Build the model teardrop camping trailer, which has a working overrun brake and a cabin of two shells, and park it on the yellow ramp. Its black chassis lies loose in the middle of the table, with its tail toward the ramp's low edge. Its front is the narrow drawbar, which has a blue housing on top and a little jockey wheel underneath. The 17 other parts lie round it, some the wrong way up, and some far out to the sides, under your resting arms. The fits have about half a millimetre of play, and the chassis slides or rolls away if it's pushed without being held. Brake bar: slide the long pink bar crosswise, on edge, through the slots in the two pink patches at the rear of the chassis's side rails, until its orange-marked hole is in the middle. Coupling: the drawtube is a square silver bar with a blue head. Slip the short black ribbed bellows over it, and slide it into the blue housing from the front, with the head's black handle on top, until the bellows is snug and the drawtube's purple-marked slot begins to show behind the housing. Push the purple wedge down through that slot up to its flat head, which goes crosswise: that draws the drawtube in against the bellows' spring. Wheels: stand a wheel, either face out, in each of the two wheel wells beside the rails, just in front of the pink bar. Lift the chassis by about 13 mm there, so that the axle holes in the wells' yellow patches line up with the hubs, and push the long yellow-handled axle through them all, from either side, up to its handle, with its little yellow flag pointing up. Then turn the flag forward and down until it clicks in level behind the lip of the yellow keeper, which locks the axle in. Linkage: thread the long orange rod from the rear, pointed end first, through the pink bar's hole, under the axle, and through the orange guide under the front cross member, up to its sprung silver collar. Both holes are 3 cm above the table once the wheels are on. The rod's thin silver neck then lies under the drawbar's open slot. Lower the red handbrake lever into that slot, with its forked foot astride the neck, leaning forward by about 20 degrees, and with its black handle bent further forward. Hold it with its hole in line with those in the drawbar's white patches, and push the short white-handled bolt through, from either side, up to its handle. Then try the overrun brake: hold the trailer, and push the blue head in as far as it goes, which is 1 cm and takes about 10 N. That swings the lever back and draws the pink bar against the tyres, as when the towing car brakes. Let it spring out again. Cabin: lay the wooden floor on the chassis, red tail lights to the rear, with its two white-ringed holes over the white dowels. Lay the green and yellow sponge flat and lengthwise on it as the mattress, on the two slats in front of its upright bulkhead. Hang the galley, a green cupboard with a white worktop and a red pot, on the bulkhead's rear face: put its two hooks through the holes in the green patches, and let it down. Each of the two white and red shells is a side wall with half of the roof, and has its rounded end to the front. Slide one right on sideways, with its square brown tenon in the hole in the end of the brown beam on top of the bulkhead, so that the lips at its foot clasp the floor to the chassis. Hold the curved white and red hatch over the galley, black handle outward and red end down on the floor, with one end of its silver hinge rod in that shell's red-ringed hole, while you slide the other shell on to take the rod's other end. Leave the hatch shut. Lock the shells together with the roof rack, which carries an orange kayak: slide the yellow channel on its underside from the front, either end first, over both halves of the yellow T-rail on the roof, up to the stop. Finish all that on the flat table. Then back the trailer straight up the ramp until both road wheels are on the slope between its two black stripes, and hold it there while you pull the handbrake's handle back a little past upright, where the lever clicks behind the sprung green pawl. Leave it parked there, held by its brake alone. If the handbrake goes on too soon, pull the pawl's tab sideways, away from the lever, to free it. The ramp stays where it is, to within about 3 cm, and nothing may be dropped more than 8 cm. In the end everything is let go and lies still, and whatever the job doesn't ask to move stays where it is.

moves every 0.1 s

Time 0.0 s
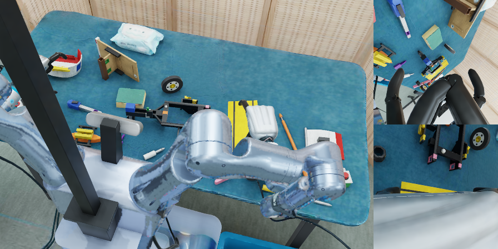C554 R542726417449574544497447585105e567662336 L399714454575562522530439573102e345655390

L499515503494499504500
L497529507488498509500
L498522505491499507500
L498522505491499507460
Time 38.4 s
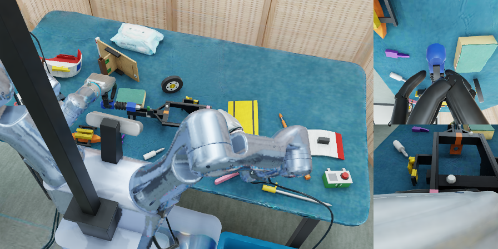C554 R514755432411545507508500600004e558673354 L436741450546589492513502599030e387662423

L495476501504506502500
L500482499508513504500
L504488497510517505508
L504491497510517506508
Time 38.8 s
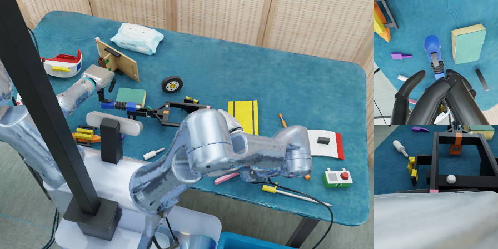C554 R514755432411545507508500600004e558673354 L436734450539592495530493595033e386658425

L505494495510517506506
L505494495510516505500
L505496493510516505500
L506498492510517505500
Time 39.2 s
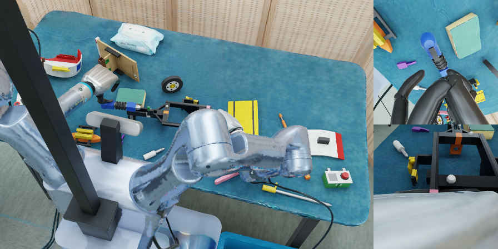C554 R514755432411545507508500600004e558673354 L437732448532595499549484585035e387658425

L506499491510517506500
L505500490510516506500
L506501489509516505500
L506502488509517505500
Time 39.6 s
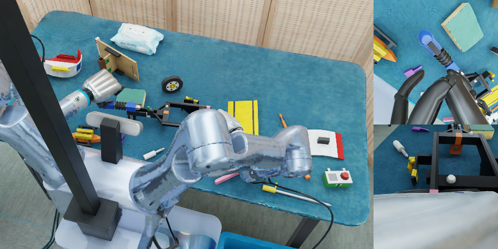C554 R514755432411545507508500600004e558673354 L439732444524597507571478567035e389660425

L506503487510517506500
L506504486510517506500
L506505485509516505500e499509496
L505506485509516505500e496509495
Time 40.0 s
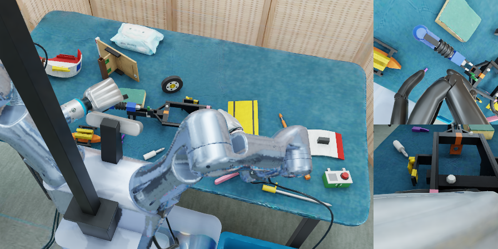C554 R514755432411545507508500600004e558673354 L441733440518597515585476547035e391663424

L504508483509516505500
L504509482509517505500
L503510481509517505500
L502511481510516506500
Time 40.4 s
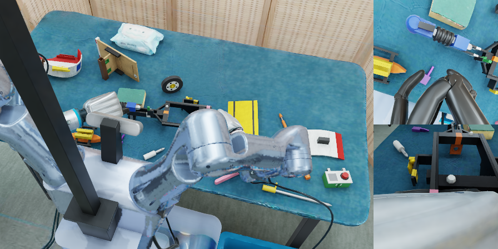C554 R514755432411545507508500600004e558673354 L442737432515595526596480520035e391667422

L502513480510516506500
L503513480509516505500
L501515479509517505500e497510493
L501517478509517505500e497510493
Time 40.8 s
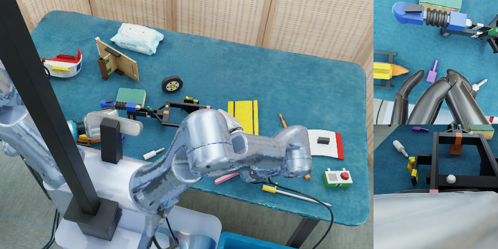C554 R514755432411545507508500600004e558673354 L443742425515592536599486495035e392672419

L499519479508516506500
L500517481507514505500
L499513486506510503500
L499511488504507502500
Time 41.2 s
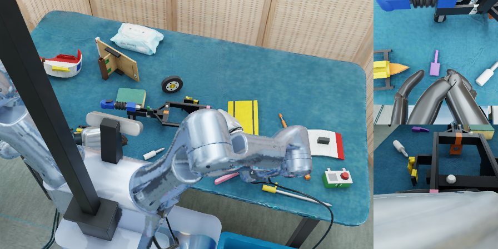C554 R514755432411545507508500600004e558673354 L442748418516589543597494477035e392676416

L499511490503506502500
L500510492503505502500
L500508494502504502500
L500507494502504501500
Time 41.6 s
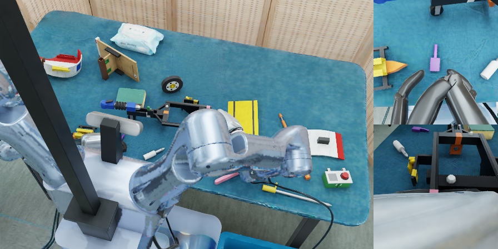C554 R514755432411545507508500600004e558673354 L442752416517588545596497471035e392678414

L500506494502504501500e493502497
L500507493502504501500e493501498
L499506496502503501500
L499504498
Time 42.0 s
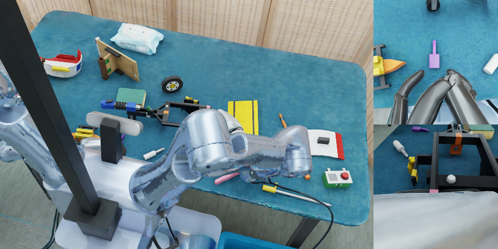C554 R514755432411545507508500600004e558673354 L442754414517586547594499466035e390679413

L500501498
L501500498
L501500498
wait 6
L499501500
L499501500500501501500
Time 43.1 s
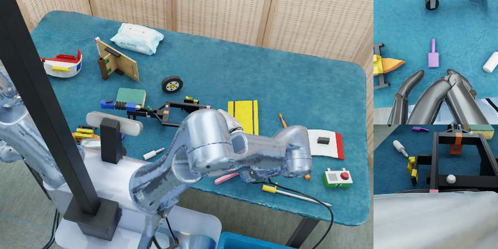C554 R514755432411545507508500600004e558673354 L442754414518586547594499466035e390679413

hold
hold
hold
hold
L500508506
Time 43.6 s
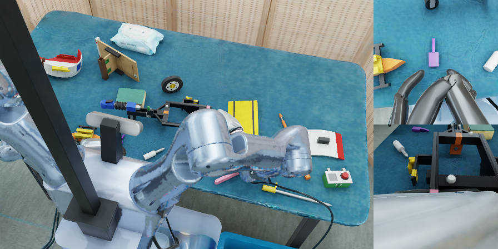C554 R514755432411545507508500600004e558673354 L442755414517587547594500465035e390679413

L502516510
L503516509
L503512506
L502508504
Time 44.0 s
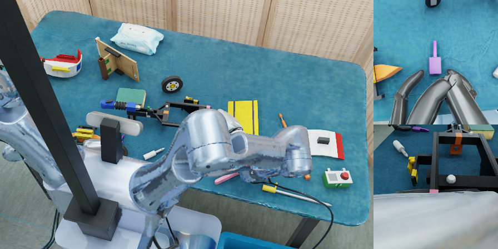C554 R514755432411545507508500600004e558673354 L442761417517587547594500465035e390681411

L502506503
L502504502500500499488e493501497
L502503502500500499488e492500498
L500503502500500500495
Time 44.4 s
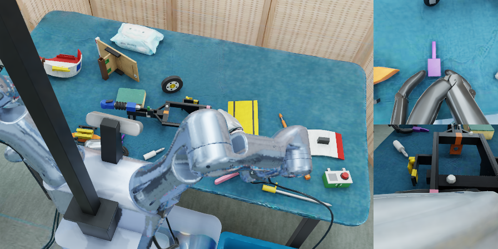C554 R514755432411545507508500600004e558673354 L443762418518587547594500465030e388682409

L500503502
L500502501500500500473
L500502501500499501472
L501501500499500501486
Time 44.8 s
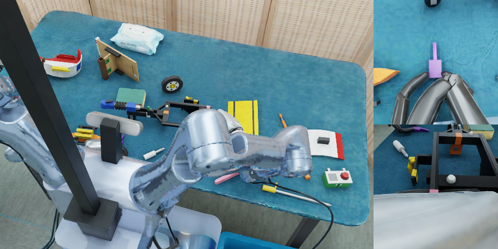C554 R514755432411545507508500600004e558673354 L443762418518587547594500465018e388682409

L501501500499500500486
L500501500500500500486
L500496499
L500490499
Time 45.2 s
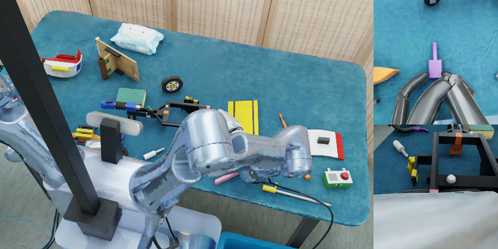C554 R514755432411545507508500600004e558673354 L443762418517587546594500465018e388681410

L500476502
L501466502
L502477502
L502492501e495493504
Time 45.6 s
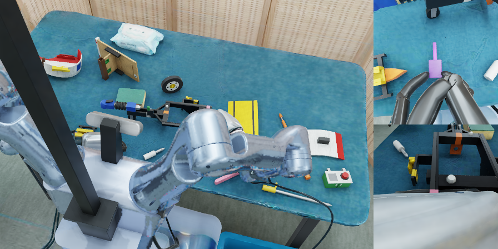C554 R514755432411545507508500600004e558673354 L443753418517587546594500465018e389675416

L501498501e494497501
L500498501
L500498501
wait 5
L498486503493496501490
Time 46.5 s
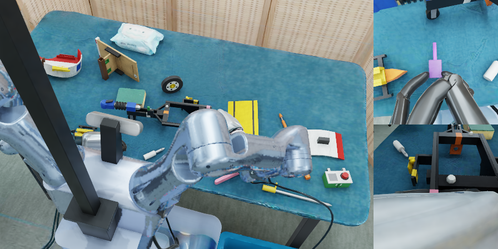C554 R514755432411545507508500600004e558673354 L443752418517588545594499466018e387673417

L495472505486492502490
L494472509485490502490
L494480508485489503490
L493486507485489503490
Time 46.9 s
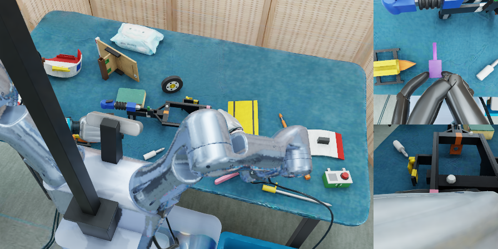C554 R514755432411545507508500600004e558673354 L440743420509596526598496480018e388660424

L493488507485489503490
L491491507486488504490
L492492507487488504490
L491493507487487503490
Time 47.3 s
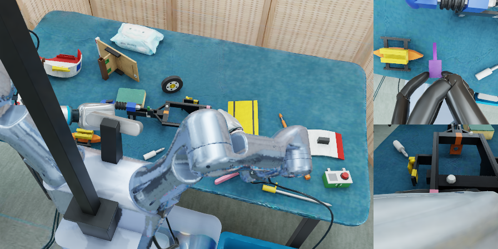C554 R514755432411545507508500600004e558673354 L437739423502600506600498498018e389650428

L491494507487487503490
L490495507487487503490
L490495508488486503490
L490495508489485503490
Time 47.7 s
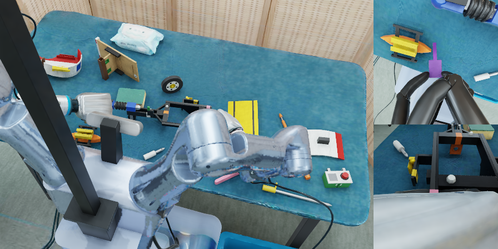C554 R514755432411545507508500600004e558673354 L433737426499599487598503519018e390640429

L490496507490485503490
L490496508490485502490
L490496509490484501490
L490496510492483501490
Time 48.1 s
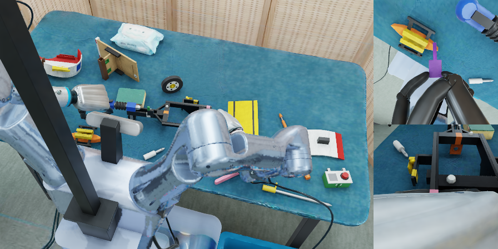C554 R514755432411545507508500600004e558673354 L428735429502596473591509540018e390633429

L491497509492483500490
L492497509492483498490
L492497511494483498490
L492497511495482497490
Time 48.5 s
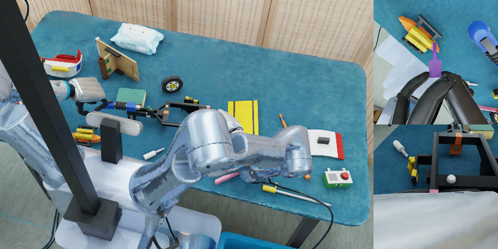C554 R514755432411545507508500600004e558673354 L425734433513593465579512560018e389629429

L493497511495482496490
L494498512496482495490
L495499512496483494490
L496499512497483492490e485505497
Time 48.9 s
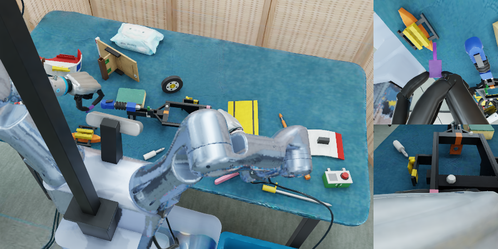C554 R514755432411545507508500600004e558673354 L423733437529589465563510577018e386629428

L496499514498483491490e484508497
L497500514498483490490
L497501513499484490490
L498503512499485489490
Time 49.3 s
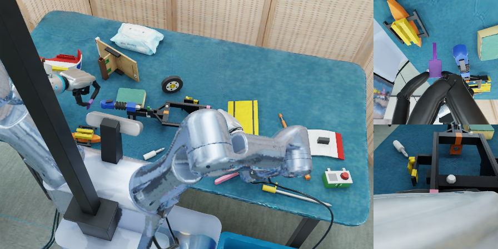C554 R514755432411545507508500600004e558673354 L422733443550582472544504590018e380633427

L499504512499485488490
L500506512498486488490
L500507511498486487490
L501511510499487486490
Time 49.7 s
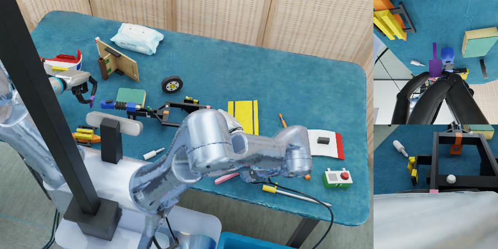C554 R514755432411545507508500600004e558673354 L422735448569570483525500597018e375640425

L501513509499488486490
L501509505499493492490
L500508503499496496490
L502509503499497496490
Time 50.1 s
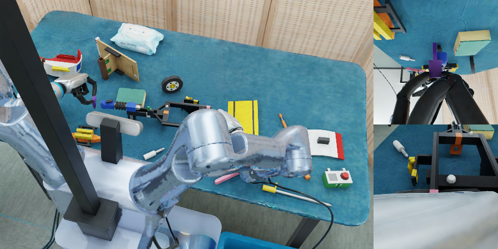C554 R514755432411545507508500600004e558673354 L422738450578562489515498599018e372647423

L501511502499497496490
L501509502500498496490
L500508501499498497490
L501508501499498497490
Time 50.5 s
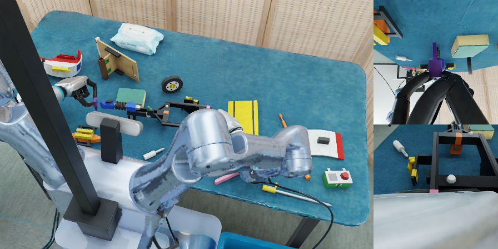C554 R514755432411545507508500600004e558673354 L423741451581558491512498599018e372650422

L501508502499498497490
L501506501
L501503500
hold
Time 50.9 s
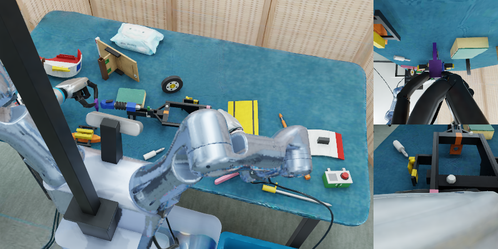C554 R514755432411545507508500600004e558673354 L423743451582556492510499599018e372652421

hold
hold
L503501500
L506500500
L506500500
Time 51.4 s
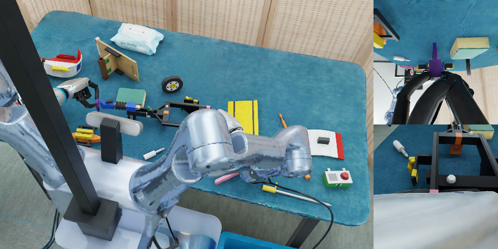C554 R514755432411545507508500600004e558673354 L424743451582556492510499599018e372653421

L507500499
L507500499
L507500499
L508500499500500499490
